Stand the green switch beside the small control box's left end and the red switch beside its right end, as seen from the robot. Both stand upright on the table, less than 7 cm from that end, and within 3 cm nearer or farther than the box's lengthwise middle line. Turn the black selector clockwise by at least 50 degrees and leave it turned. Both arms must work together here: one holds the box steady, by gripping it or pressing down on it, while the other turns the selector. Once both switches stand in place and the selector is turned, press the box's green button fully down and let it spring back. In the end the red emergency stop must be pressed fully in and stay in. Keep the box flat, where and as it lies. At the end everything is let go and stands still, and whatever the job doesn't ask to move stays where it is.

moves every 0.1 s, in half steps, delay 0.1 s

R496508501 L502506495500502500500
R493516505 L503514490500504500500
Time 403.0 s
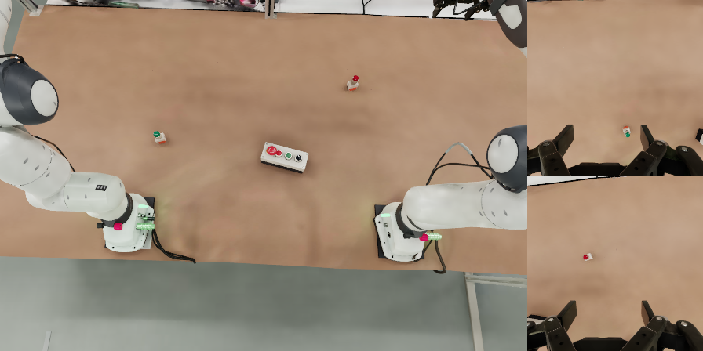C575 R639679417501600508600500491087e638627294 L380678438505600499600495495088e375632322

R477552512498496501500 L511546464500514500500
R461586522498492501500 L517576439501526502500
R442628533498488501500 L526610404503538501500
R428654538496486501500 L530628375503544503500
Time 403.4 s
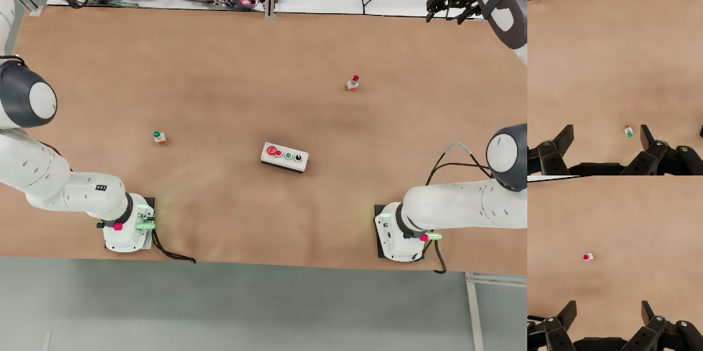C575 R636687419501600507600499493087e637628295 L381685436505600497599495489088e375631319

R425668539496484501500 L530640356505548502500
R422670538494484502500 L529644348506550504500
R425668539494486502500 L527646347506550504500
R425664541496486501500 L526646349508552506500
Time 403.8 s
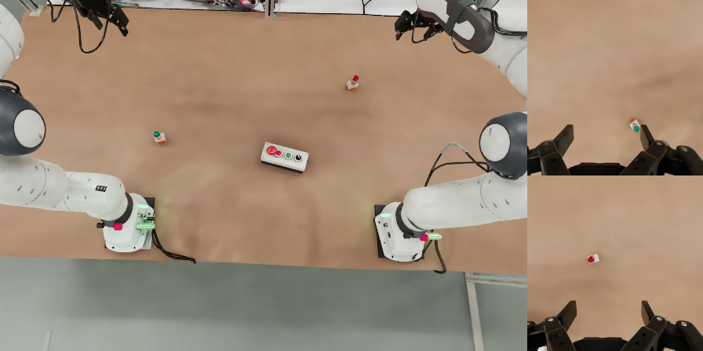C575 R625713425501600504600499501087e636629303 L387706420505600496594494466088e375627304

R426662543496486501476 L524644356508552506500
R426662543496484499476 L525642360508552506500
R432660541496486499478 L524640362508552504476
R438660541497486497495 L525638366510552503476
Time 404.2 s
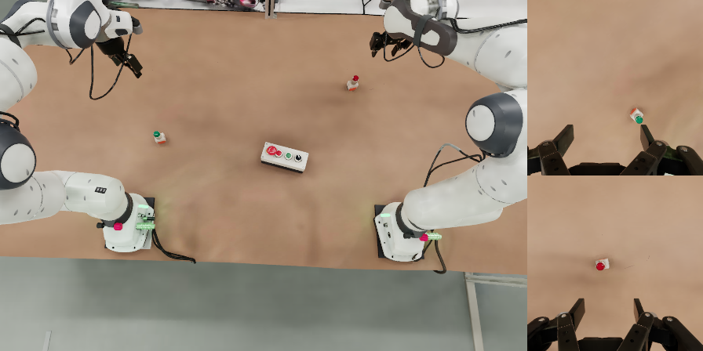C575 R613739430499600501600501509066e634634317 L392729401503600495582495443087e374626289

R450646539499488496500 L523636371510550503477
R460632537499490496500 L523634373510550503493
R473600533499494498500 L520628387510546503500
R483574529 L517622403510540503500
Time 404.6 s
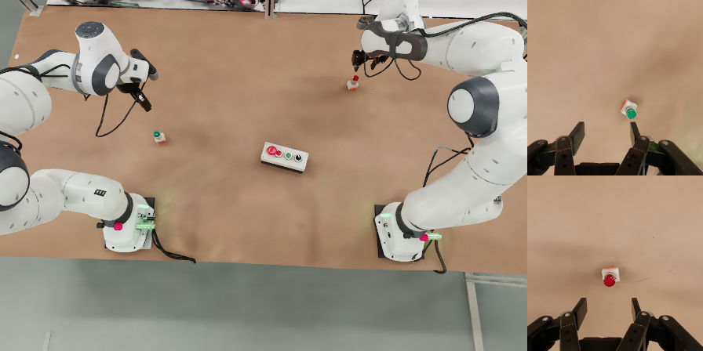C575 R605763433499600499599501515064e631641330 L397752383501600496566497425064e373627282

R491540524 L513602428507532502500
R496516520 L509586448507524502500
R497498516 L505560473504516501500
R497492516 L504544488503512501500
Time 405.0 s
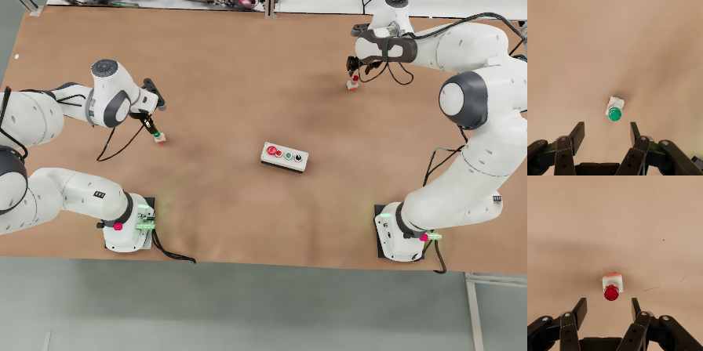C575 R604772435499600498599501516064e630645336 L398768371500600499555499417064e373627282

R498492513 L503526497501508502500
R498492511 L504514501501506502500
R498494511 L505506502503506501500
R498494511 L503500503503506501500
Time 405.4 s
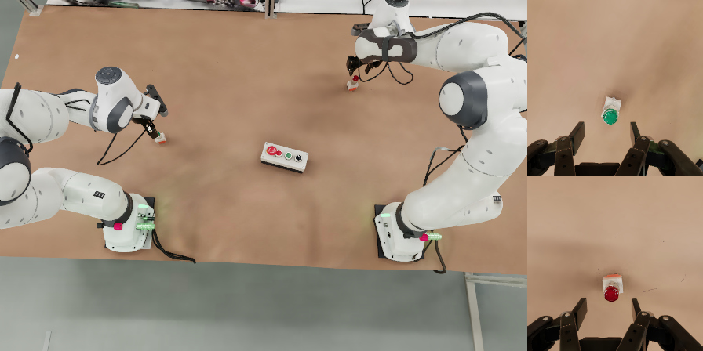C575 R604771435499600499599501516064e630645336 L398773370500600499553499416064e374626286

R497494510 L503498503
R498498507 L503498503
L503498503
L503500501
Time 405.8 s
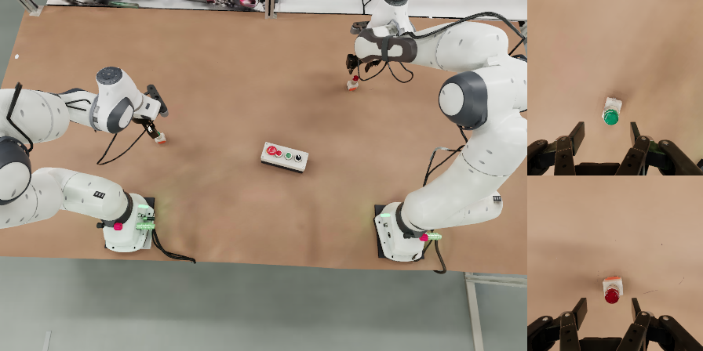C575 R603770436500600500599500516064e630645336 L399773370500600500552500415064e374626286

hold
hold
hold
R503498497
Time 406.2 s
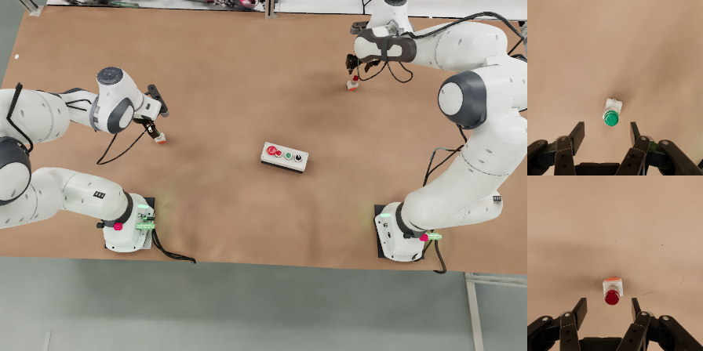C575 R603771437500600500599500516064e630645336 L399772370500600500551500414064e374626286

R503498497
R501498497
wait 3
R501506497 L502508499
R502514499 L502516499
R502542499 L504544501
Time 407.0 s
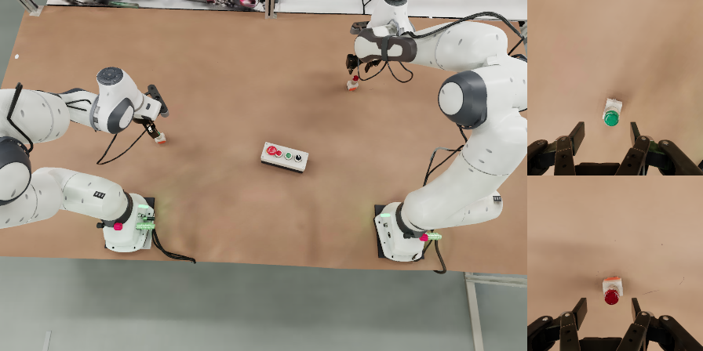C575 R603771437500600500599500516064e630646337 L399773370500600500551500414064e374626287

R502570499 L504568501
R500582500 L504578499
R501584502 L502578499
R501560502 L498558501496494501500
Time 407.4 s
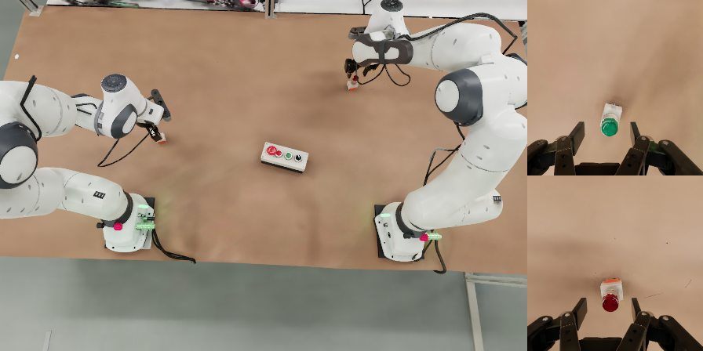C575 R603779436500600498599500516064e630648340 L400780370500600502549501413064e376626295

R503534503 L498536505496494501500
R504512505504500501460 L495514510498494501460
R505500507504500501460 L496500512500494500460
R504498505504500499460 L496496512501494502460
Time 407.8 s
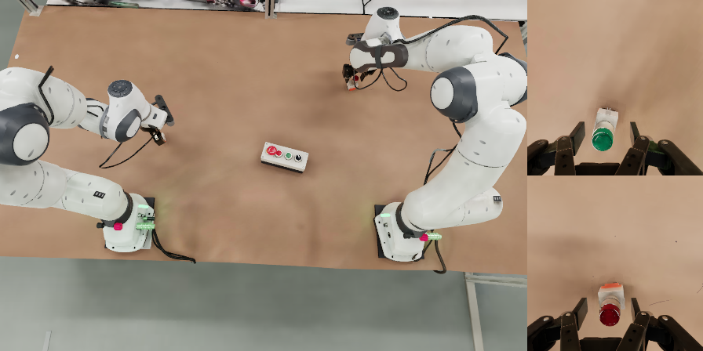C575 R603785436500600498599500516054e630651343 L400787369500600500549499413055e378627305

R504500505504500499460 L495496510501494502460
R503492503504500499470 L493490509501494502468
R503488501502500499472 L494484506500494500473
R504454499502500499472 L495452504500496500473
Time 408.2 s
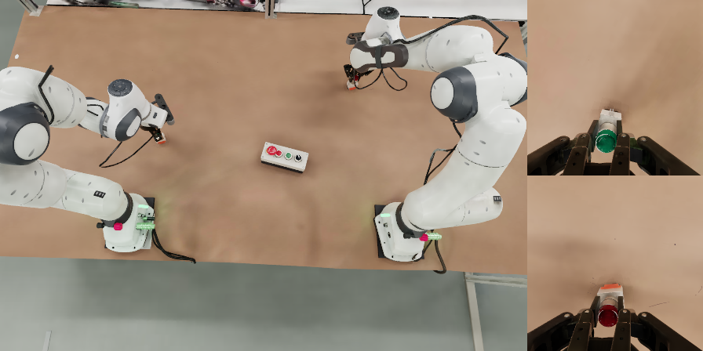C575 R603785437500600499599500516028e630651342 L400786370500600500550500413027e378627304

R503422497502500499472 L496420501500496500473
R504412494 L497410499
R504414488 L501410497
R503440484 L503434490
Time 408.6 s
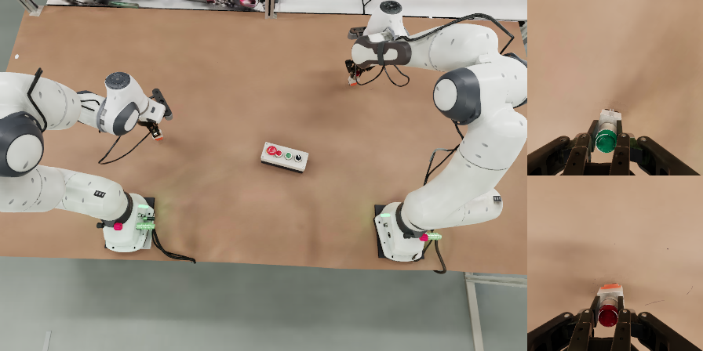C575 R603777438500600501599500516028e630649340 L399779372498600500551501414027e377626298

R500466483 L508460487
R500486481 L510482482
R500494481 L512494479
R500494481 L512496481496502495490
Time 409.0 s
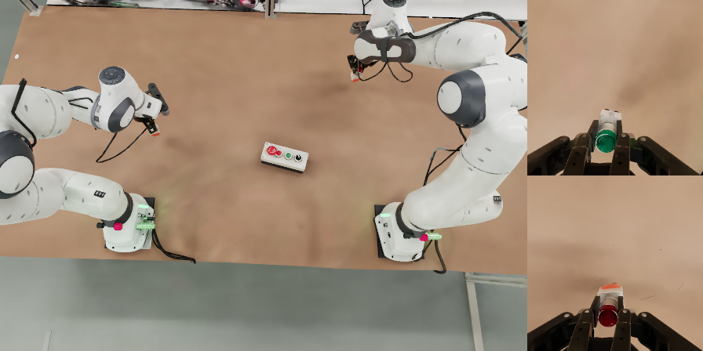C575 R604772439501600502599499516028e630646337 L398773373498600502552503415027e375626289

R500494481 L513494483496502495490
R499494484 L508494487
R497494486 L504492492
R496492489 L499492496
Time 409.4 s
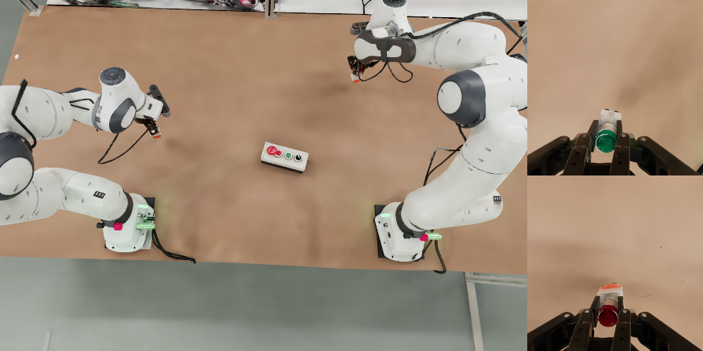C575 R604772438501600500599499516028e630646337 L400774371499600500551500414027e375626288

R497494492 L497494499
R496496495
hold
hold
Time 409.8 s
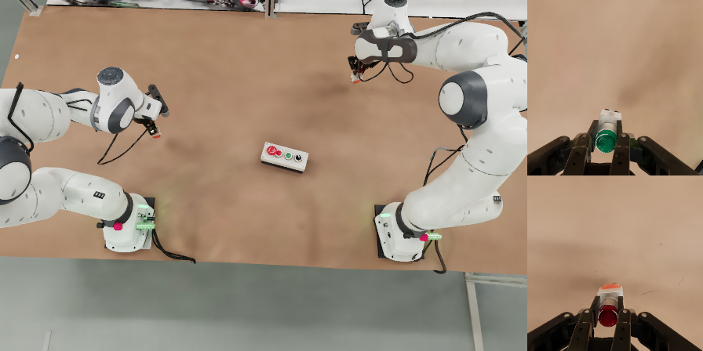C575 R604771436500600500599500516028e630645336 L400773370500600500551500414027e374626286

hold
hold
hold
hold
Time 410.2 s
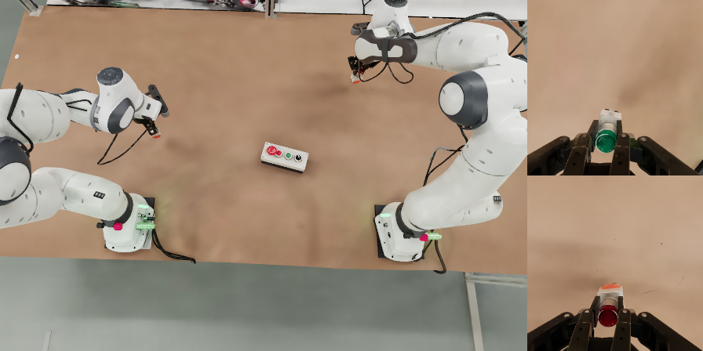C575 R604771436500600500599500516028e630645336 L400772370500600500551500414027e374626286

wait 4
R496502495 L509502501
R493502487 L518502498500504500490
R476502449500498500490 L559502494500514500490
R461500414500494500490 L598502489500522500490
R442496370502492499490 L643504484500532500490
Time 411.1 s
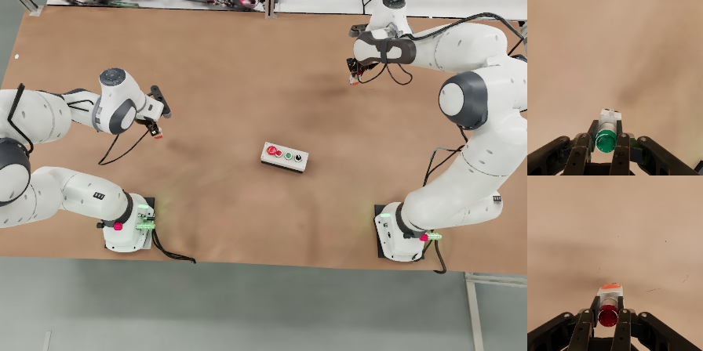C575 R602772433500600499598500518028e630644335 L403772369500600500548500412027e374626287

R433490339502492499490 L674504482501538502490
R431484321504494499490 L689508483499540503490
R433482314504494499490 L698512484499540503490
R437482314506494498490 L700516483496540501490
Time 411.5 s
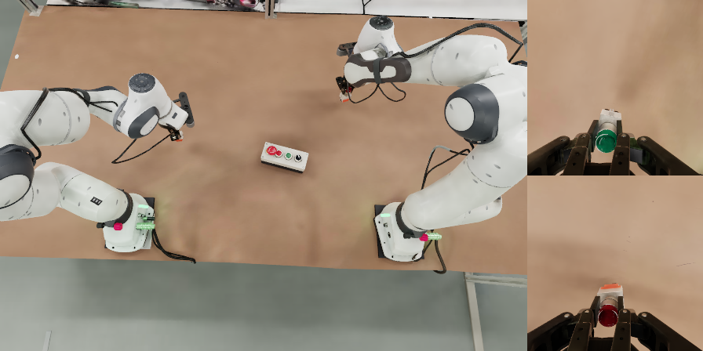C575 R589773412499600497597501524028e627638324 L427771365500600502528502404027e377626290

R440484316506494498490 L700518483494538502490
R440486322506494498490 L694518485494538502490
R439486326506496500490 L690518487497538503490
R441486336506496500490 L681518490497538503490
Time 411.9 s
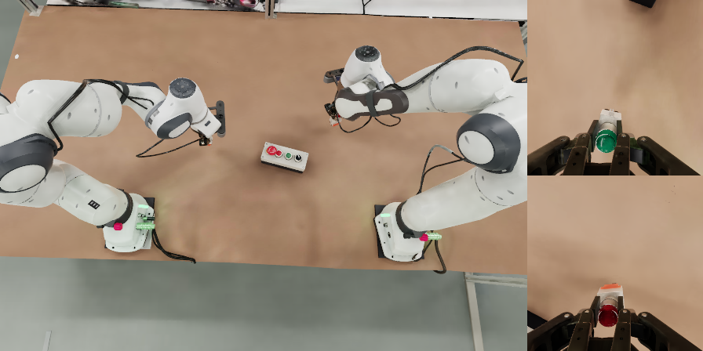C575 R577773384500600497595501530028e626631309 L456771361501600501506501400027e386627301

R443484344506496500490 L673518491499536504490
R449484361508496499490 L653520495499532504490
R454484374508496499490 L638522496499526503490
R462494397508498499490 L616542500499520503490
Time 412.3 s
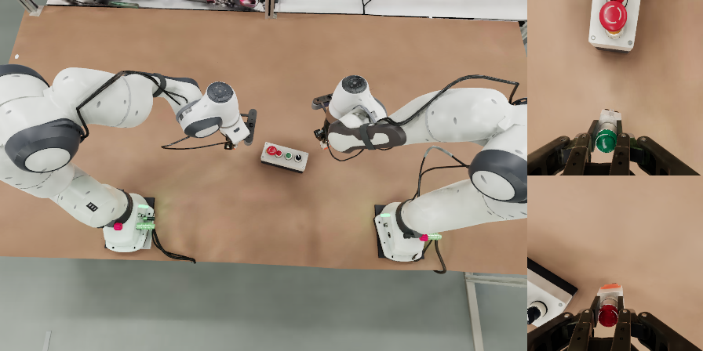C575 R567773359500600496594501534028e625629296 L480771357501600500486500401027e397631312

R466504414507498502490 L596558502501516502490
R474528439507500502490 L573574504501512504490
R478546455505502502490 L557582506501508502490
R484550472 L542570511
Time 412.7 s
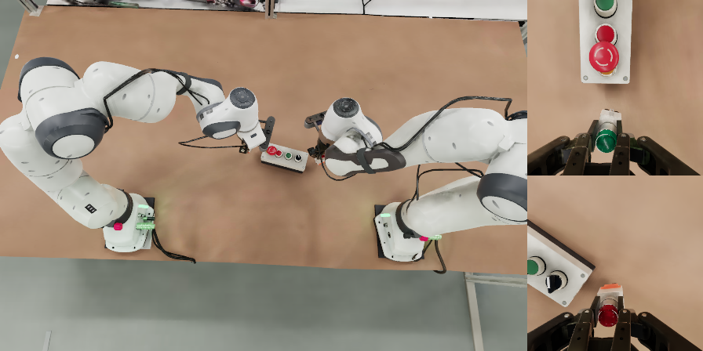C575 R562775344501600498593500537028e625628290 L493777355500600499475499403027e405637320

R483552483 L532554514
R485542493 L522538515
R483534500 L518524515
R484524503 L513516514
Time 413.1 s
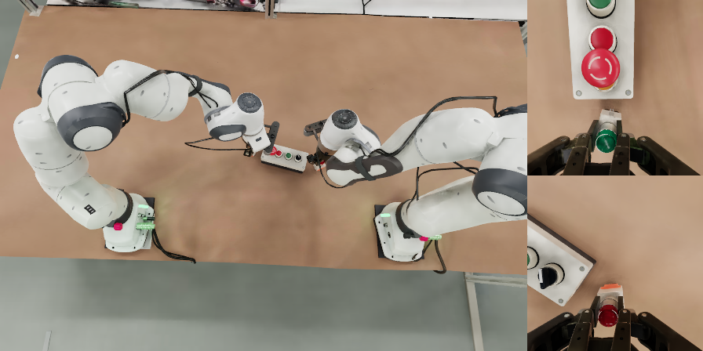C575 R562781341500600499593500536028e623629293 L496785355499600498474498404027e410641325

R486518507 L513514512
R486512509 L512514511
R487510511 L512514511
R487508511 L512512511504498499540
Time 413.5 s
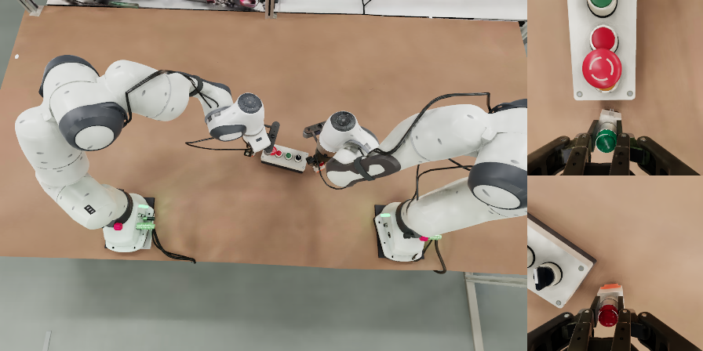C575 R562783340500600498593500536028e622629295 L496785356499600498474498404027e411642325

R487508511 L512510511504498499540
R487504511503500501518 L512492511504498499540
R487502511503500501518 L513474508503498497540
R488470508502500499518 L520462504499498485540
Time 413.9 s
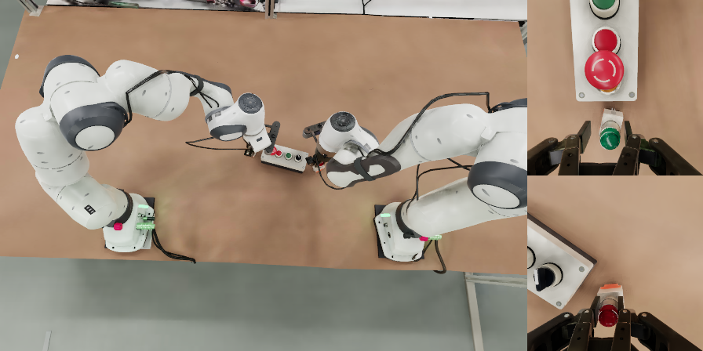C575 R561783340500600499593500536031e622629295 L497785356500600499474499404054e411642325

R490440508502500499511 L524452496495498474527
R488416508 L534458488488498453515
R486398507 L533470484483500438500
R463414509 L526484484483500432500
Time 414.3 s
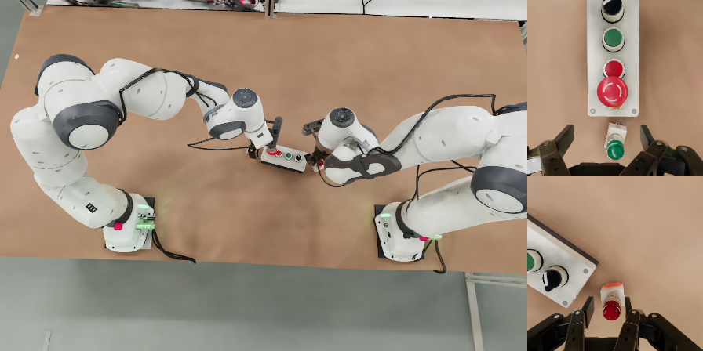C575 R560779341501600498594500535046e623629292 L505779355516599495474500403087e408641326

R439438508 L521496486483500434500
R419464509 L521500486485500444500
R405482512 L528502488486498454500
R412494514497500499484 L531500491488498466500
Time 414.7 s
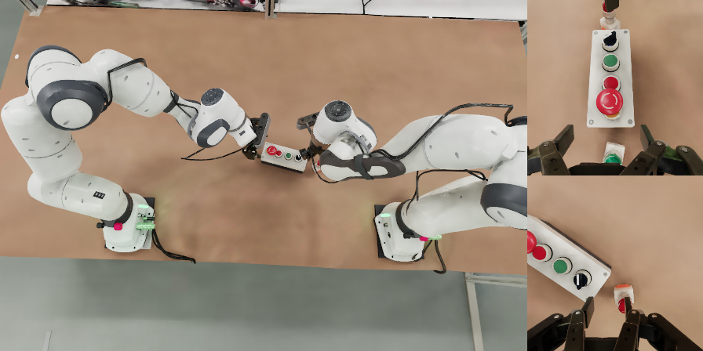C575 R553770343500600501593500537046e625628287 L507778354545589489473501404087e399643336

R420504513496502499484 L527496493490498478500
R444510511495502498485 L521490493495498485500
R463510509 L516484497497498491500
R477506506 L513480500500500494500
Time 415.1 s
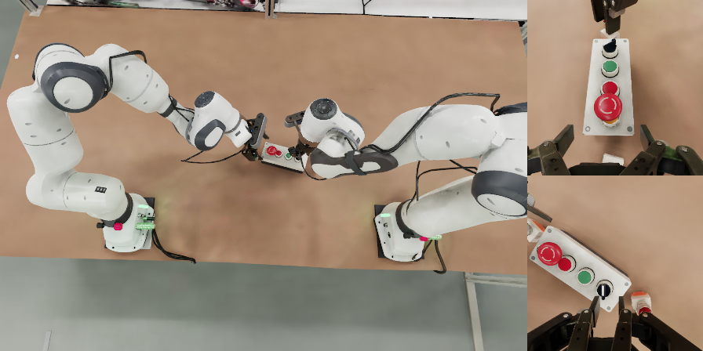C575 R543769344499600501593500536029e622629293 L509780352553584485474499403087e395649346

R486502507 L510482503
R489498506 L506486504
R492498507 L502492506
R491498505
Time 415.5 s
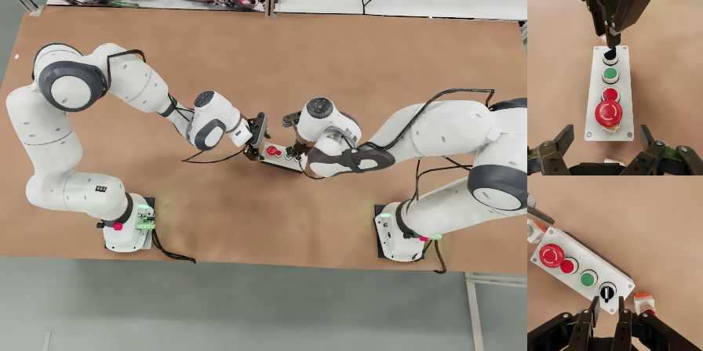C575 R542770344500600500593500536029e621629295 L511778352555582485474500404087e394649346

R492500503
R496502501 L501502496
L501502496
L501502496
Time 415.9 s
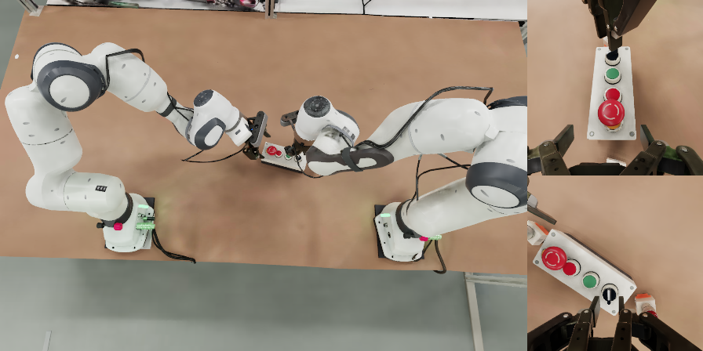C575 R541769345501600500593500536029e620630296 L511777353555582485474500403087e394649347

L501504496
L499504496
L499504498
hold
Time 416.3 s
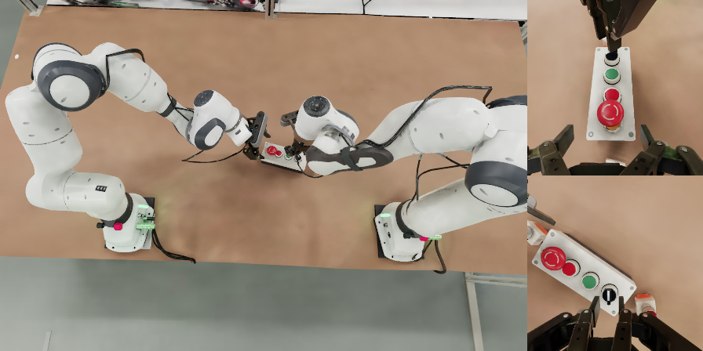C575 R541770345501600500593500536029e620630297 L511777353555582485474500403087e394649347

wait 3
R500504500 L504504499
R498508501 L508510497
R496522499 L519526493
R494536500 L528540490
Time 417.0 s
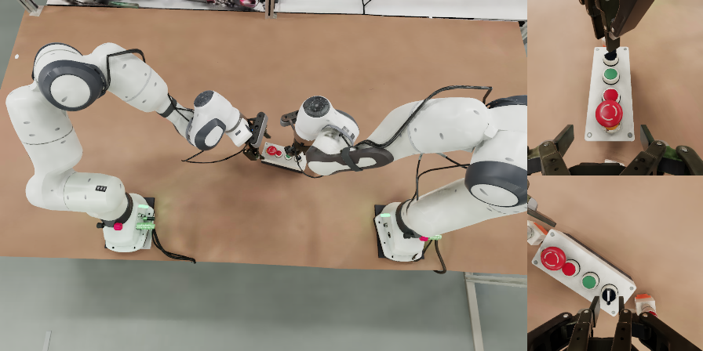C575 R541770345501600500593499536029e620630297 L511778352555582485474500403087e394650347

R493538498 L533540491
R491536499 L532532493
R494526500 L525520500
R494516502 L517510507
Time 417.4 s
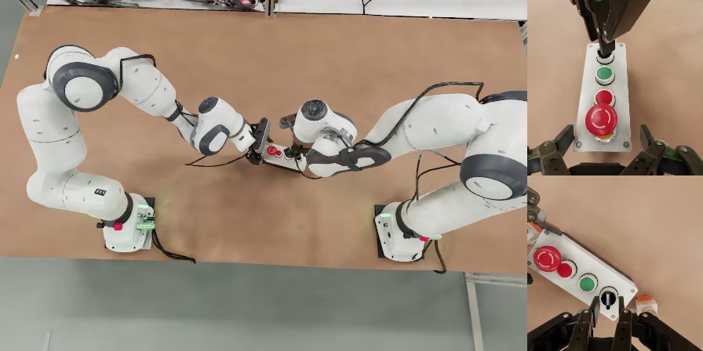C575 R541774344502600500593498536029e618631300 L514783350555582485473500404087e399653348

R495508504 L510504509
R495506504 L508500510
R495504504 L507500508
R497506503 L506500506
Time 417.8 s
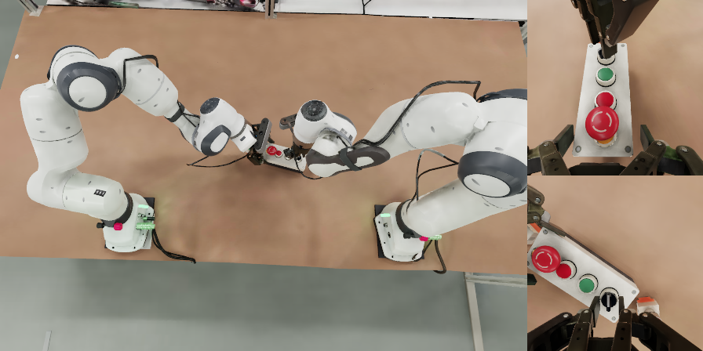C575 R541775345501600500593499536029e618631301 L515784350555582485474500404087e400654349

R498506501499500503470 L505502502500500500460
R501508502501500502470 L502502499500500500460
R500508500500502500472 L499504498498500501460
R502508499500504500489 L499506498498500501460
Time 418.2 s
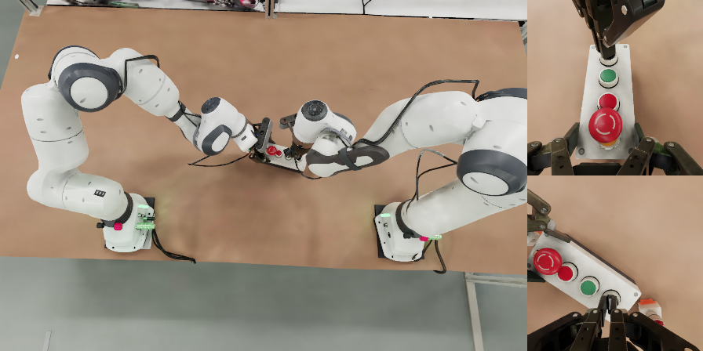C575 R540775345500600500593500536009e617631302 L515784351555582485474501404072e401654349

R501508497500522500493 L499506498498500501460
R501508497500540500493 L499506498498500501460
R501508497500562500493 L499506498
R501508497500576500493 L499506498
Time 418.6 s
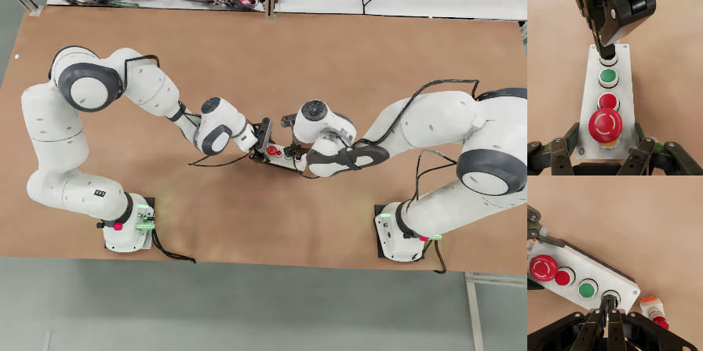C575 R540775345501600500597499522006e617631302 L515784351555582485474501404072e401654349

R501508497500586500493 L499506498
R499508496501590502493 L499506498
R499508496501592502493 L499506498
R497508497501592502493 L499506498
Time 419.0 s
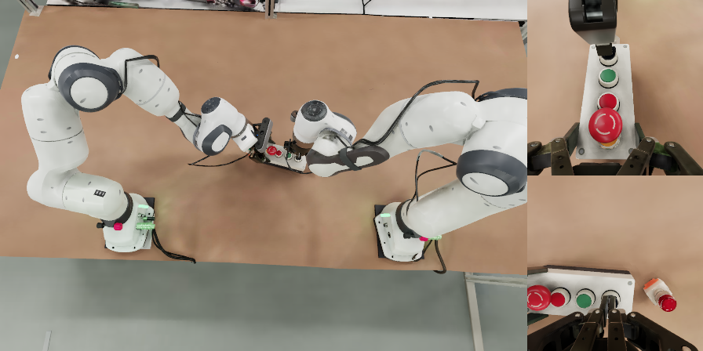C575 R541775345502600500597498477006e617631302 L515784351555582485474501404072e401654349

R497508497501586504493 L499506498
R495508498501580504493 L499506498
R493506498501556504493 L499504498
R493502498501536504493 L499502498
